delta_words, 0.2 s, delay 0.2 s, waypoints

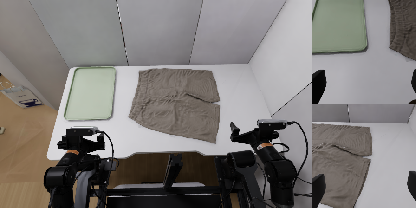R 348 663 305, -4 47 88, 100 -3 6, 100. L -259 687 273, 3 59 80, 100 -1 -3, 100. Camera 933, 0 86 51, 100 0 0

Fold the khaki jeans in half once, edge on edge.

R left 11 down 10 away 40 tipnear 3 ccw 3 tipright 4 close 7 L left 4 down 9 away 41 tipnear 3 ccw 4 tipright 5 close 6
